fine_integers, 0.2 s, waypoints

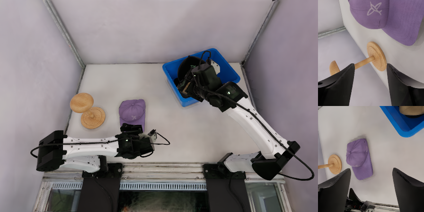R 285 -104 335, 75 24 -61, -16 -84 -52, 65. L 181 183 137, 83 10 -54, -54 -9 -84, 50. Camera -177 -7 965, 51 3 -86, 1 -100 -3
28453,-10449,33451,-24374,5173,-10605,6505,18067,18250,13748,-17167,14872,-8311,4991

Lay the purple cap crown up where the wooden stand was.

28505,-10418,33481,-24374,5168,-10603,6500,17420,18217,13811,-17315,15188,-8140,5004
